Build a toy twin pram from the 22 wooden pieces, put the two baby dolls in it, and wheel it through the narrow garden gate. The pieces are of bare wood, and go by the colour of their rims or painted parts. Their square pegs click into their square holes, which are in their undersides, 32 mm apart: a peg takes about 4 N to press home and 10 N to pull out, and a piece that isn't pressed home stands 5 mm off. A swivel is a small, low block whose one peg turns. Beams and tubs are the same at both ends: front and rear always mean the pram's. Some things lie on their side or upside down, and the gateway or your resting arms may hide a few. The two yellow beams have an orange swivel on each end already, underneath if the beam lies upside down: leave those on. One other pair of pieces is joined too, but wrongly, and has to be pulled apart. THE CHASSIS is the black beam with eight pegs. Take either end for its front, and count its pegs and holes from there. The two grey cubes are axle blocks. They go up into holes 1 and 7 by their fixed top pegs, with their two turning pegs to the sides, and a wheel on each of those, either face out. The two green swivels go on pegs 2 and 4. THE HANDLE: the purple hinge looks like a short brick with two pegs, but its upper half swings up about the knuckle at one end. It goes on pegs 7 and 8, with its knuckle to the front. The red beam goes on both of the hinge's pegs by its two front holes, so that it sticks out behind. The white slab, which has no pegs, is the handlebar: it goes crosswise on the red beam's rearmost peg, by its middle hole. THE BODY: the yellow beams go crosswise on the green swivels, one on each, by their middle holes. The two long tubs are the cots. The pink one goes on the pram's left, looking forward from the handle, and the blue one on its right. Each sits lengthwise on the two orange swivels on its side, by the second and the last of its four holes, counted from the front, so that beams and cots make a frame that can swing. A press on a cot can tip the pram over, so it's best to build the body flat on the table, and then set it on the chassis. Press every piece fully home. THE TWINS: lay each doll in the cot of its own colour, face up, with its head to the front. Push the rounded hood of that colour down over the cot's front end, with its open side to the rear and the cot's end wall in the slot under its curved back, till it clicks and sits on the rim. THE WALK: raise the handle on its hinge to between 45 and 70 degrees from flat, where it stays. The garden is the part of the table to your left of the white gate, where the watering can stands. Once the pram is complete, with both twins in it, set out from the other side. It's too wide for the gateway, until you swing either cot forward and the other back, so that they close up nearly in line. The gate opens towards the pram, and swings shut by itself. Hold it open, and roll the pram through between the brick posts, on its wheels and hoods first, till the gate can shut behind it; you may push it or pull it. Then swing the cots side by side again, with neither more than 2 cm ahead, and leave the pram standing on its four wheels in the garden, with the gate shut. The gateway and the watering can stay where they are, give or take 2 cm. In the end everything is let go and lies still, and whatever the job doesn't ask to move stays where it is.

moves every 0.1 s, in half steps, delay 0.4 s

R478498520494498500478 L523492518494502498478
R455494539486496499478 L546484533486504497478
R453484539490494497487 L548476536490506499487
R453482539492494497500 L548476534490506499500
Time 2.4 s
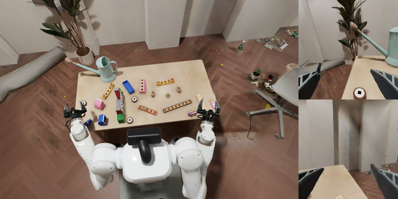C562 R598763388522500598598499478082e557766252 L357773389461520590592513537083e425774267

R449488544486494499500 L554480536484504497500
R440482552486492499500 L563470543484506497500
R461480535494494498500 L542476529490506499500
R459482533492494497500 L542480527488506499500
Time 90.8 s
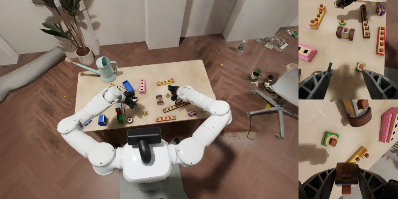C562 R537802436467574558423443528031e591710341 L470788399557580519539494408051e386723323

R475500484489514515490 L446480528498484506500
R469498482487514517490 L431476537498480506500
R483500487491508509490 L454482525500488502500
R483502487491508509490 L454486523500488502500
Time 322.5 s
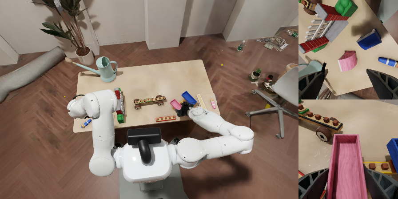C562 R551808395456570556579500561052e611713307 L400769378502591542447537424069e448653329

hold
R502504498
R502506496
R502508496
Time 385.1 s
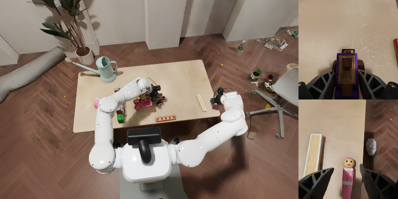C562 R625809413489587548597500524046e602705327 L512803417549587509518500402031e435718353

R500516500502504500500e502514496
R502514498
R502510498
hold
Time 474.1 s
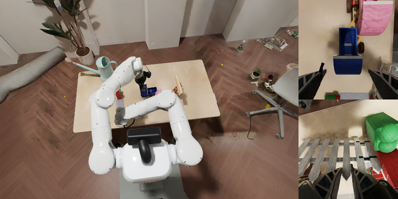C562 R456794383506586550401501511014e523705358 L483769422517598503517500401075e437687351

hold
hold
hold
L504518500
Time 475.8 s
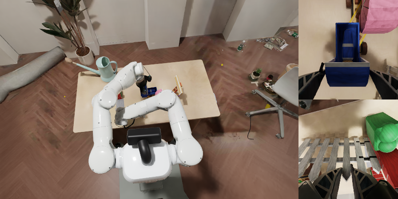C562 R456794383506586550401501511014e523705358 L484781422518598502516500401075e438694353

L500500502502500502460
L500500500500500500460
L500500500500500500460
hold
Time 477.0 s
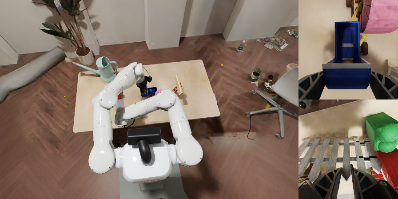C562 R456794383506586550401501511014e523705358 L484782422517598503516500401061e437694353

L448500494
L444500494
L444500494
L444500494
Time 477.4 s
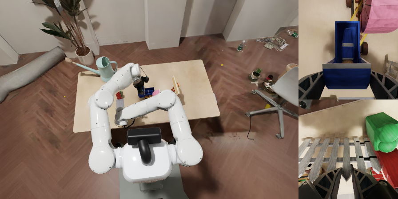C562 R456794383506586550401501511014e523705358 L477782421518598503516500401061e431693352

L444500494
L444500494e459504487
L444500494e461506487
L468500496
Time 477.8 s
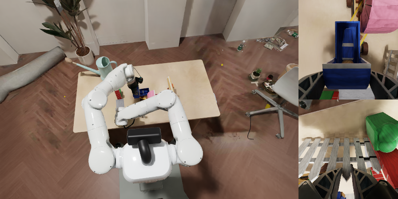C562 R456794383506586550401501511014e523705358 L466782419518598503516500401061e424691350

L474500496
L472500496
L468500496
L474502496
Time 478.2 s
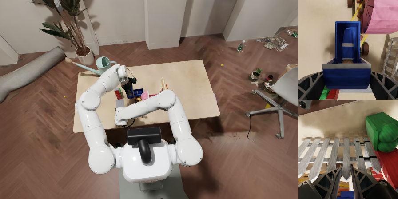C562 R456794383506586550401501511014e523705358 L456782418517598503517500401061e417691347

L478500496
L480500497
L484500497500502500490
L486500499
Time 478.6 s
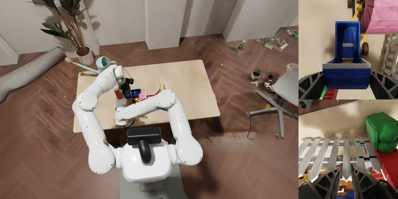C562 R456794383506586550401501511014e523705358 L451782418518598503516500401061e414691346

L484502499
L484500499
L488500499
L492500499
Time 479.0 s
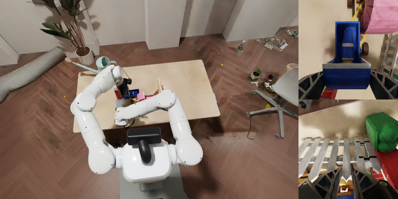C562 R456794383506586550401501511014e523705358 L449782417518598503515500401061e413690345

L496500500
L498500500
L498500500
hold
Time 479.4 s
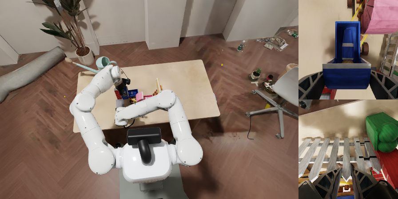C562 R456794383506586550401501511014e523705358 L447782417518598503516500401061e412690345

L498500500500500502516
L498500500500500502516
L500500500500500500514
hold
hold
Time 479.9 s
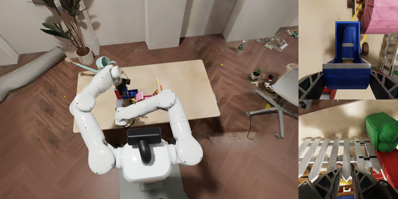C562 R456794383506586550401501511014e523705358 L446782417517598503516500401061e412690345

hold
hold
hold
hold
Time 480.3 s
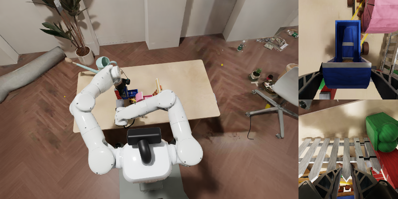C562 R456794383506586550401501511014e523705358 L446782417517598503516500401075e412690345

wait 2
L500468500
L500434500
L498438502499500512500
L496464502496500524500
L500484500496502534500
L496488504495500538500
L498492502495500538500
L498492504495500538500
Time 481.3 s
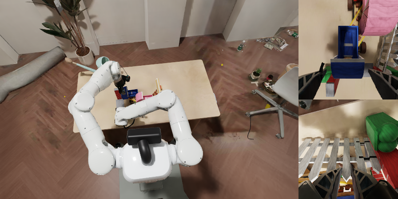C562 R456794383506586550401501511014e523705358 L447772417510600501515499401075e416685345

L498490504495500540500
L498492504495500540500
L496504504496500532500
L496512504498500524500
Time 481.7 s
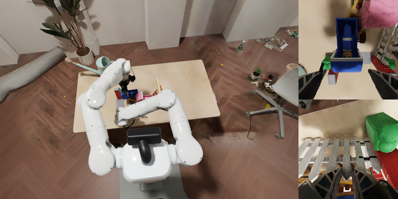C562 R456794383506586550401501511014e523705358 L446770417484599497515500401075e430683348

L494512502499500518500
L498506500499500510500
L496502502
L496500502
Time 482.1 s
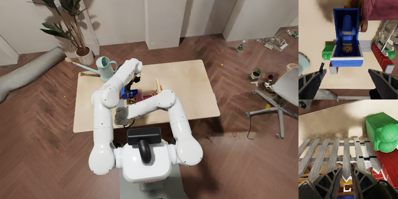C562 R456794383506586550401501511014e523705358 L446770417462592494515500401075e442685351

hold
hold
hold
hold
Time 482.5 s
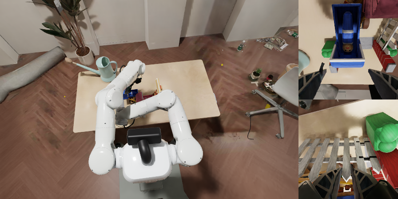C562 R456794383506586550401501511014e523705358 L446771417458591494515500401075e446688351

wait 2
L498518500
L498532500
L498530498
L500522500
L500520500
L500522500500498498500
L500518500e512508501
L500514500e514504501
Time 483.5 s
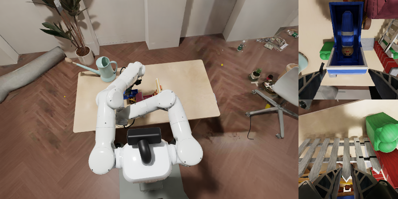C562 R456794383506586550401501511014e523705358 L446776417458590494515500401075e446690352

L494510504
L498512504
L500514500
L502508500500500500460
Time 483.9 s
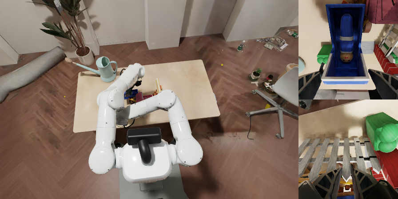C562 R456794383506586550401501511014e523705358 L446780417459591493516500401075e446692352

L500502500498500500460
L500500500498500500460
L500500500500500500460
L500500500500500500460
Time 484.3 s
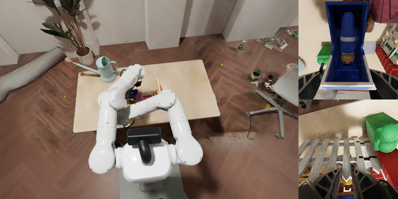C562 R456794383506586550401501511014e523705358 L445782417458591494515500401063e447693353

L500500500500500500460
hold
hold
hold
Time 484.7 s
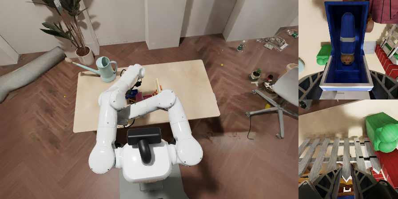C562 R456794383506586550401501511014e523705358 L445782417458591493516500401061e447693353

hold
L490500497
L480500497
L466500494
L460500493
L453500491
L447500490
L441500490
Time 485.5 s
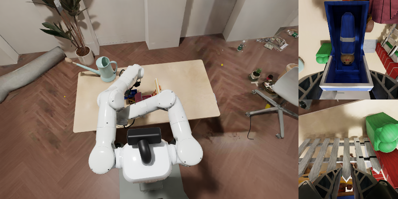C562 R456794383506586550401501511014e523705358 L443782417458591493516500401061e446692353

L441500490
L441500490
L441500490
L441500488
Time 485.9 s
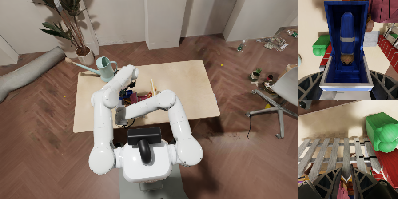C562 R456794383506586550401501511014e523705358 L432782415458591493516500401061e438689352

L441502488
L441504488
L443504488
L443502488
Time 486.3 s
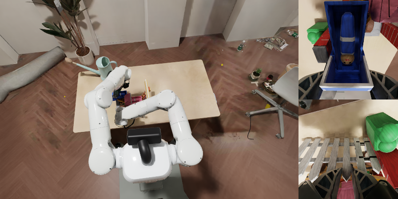C562 R456794383506586550401501511014e523705358 L421782413458591493516500401061e431686350

L443502488
L443500490
L443500490
L443500490
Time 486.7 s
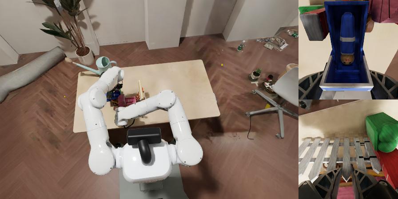C562 R456794383506586550401501511014e523705358 L409782412458591493515500401061e424685348

L441500490e461502485
L441500490e459504483
L445502490
L447500490
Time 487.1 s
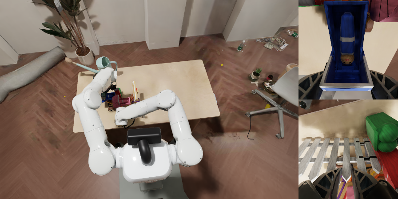C562 R456794383506586550401501511014e523705358 L399782410458591493515500401061e419684346

L443500490
L439500490
L439500490
L441500490
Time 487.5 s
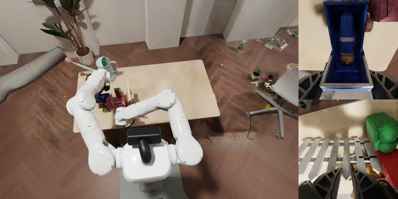C562 R456794383506586550401501511014e523705358 L387782408458591493515500401061e412685343

L441500490
L439500490
L439500490
L439500490
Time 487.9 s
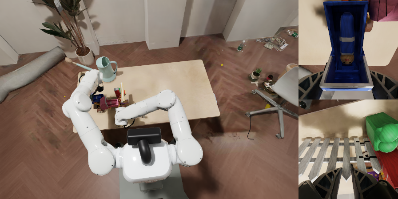C562 R456794383506586550401501511014e523705358 L376782406459591493515499401061e407686341

L439500490e471518486
L439500490e473520486
L448502492
L468500496
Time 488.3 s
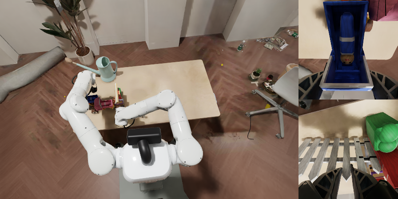C562 R456794383506586550401501511014e523705358 L364782404459591493515499401061e403688339

L470500496
L470500496
L466500494
L480500495
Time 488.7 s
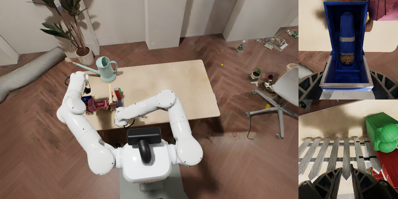C562 R456794383506586550401501511014e523705358 L355782403458591493515500401061e400690337

L484500497
L482500497
L480500497
L484500497
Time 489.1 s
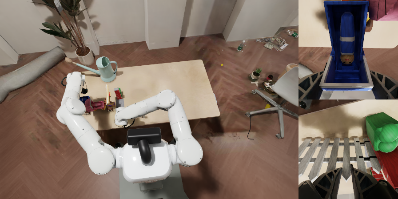C562 R456794383506586550401501511014e523705358 L350782402458591493516500401061e399692337

L484500497
L482500495
L482500495
L490502497
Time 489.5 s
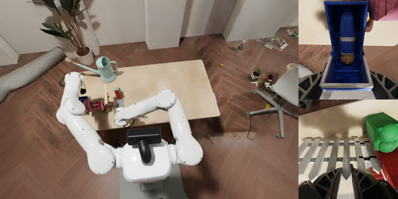C562 R456794383506586550401501511014e523705358 L347782402458591493515500401061e398693337

L494502498
hold
hold
hold
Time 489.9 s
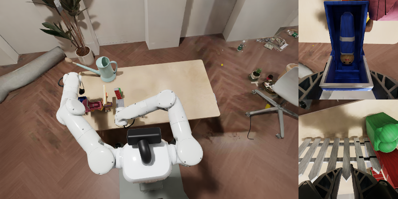C562 R456794383506586550401501511014e523705358 L345782401458591493516500401061e398694336

R498500504500492502490
R497500508500484502490
R497500512500476502490
R497500514500470502490
R497500518500466502490
R497500518500464502490
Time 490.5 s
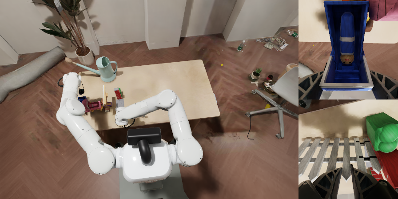C562 R456794384503587550400501506014e525704359 L344782401458591493516500401061e398694336

R495500518500464502490
R495500518500464502490
R493500518500464502490
R493500516500466502490
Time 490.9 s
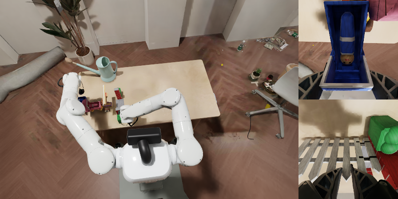C562 R456794387494587550401501486014e530702360 L344782401458591493516500401061e398694336

R491500515500466500490
R491500515498464500490
R491500515498464500490
R491500513498466502490
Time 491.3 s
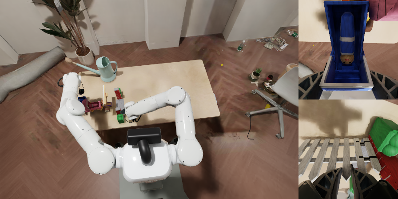C562 R454794391479586546409500458014e536699360 L344782401458591493516500401061e398694336

R489500513500466502490
R489500513500466500490
R487500511500466500490
R487500511498466500490
